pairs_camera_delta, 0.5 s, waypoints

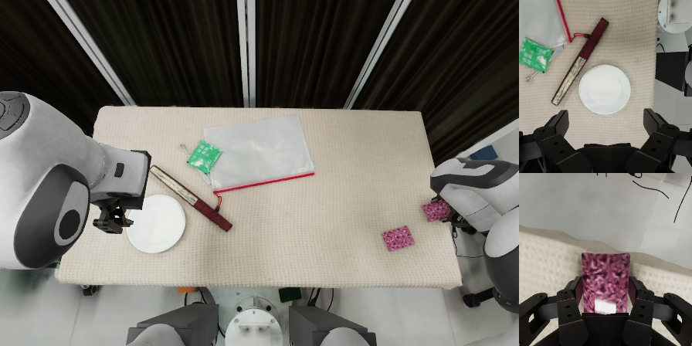R 568 115 876, -1 35 94, 25 91 -34, 51. L -261 55 572, -2 33 94, -4 94 -33, 85. Camera 874, 1 -36 -93

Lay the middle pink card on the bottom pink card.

R: position x=-84 y=+41 z=-43 rotation rx=-0.6 ry=+0.2 rz=-0.4 grip=-1
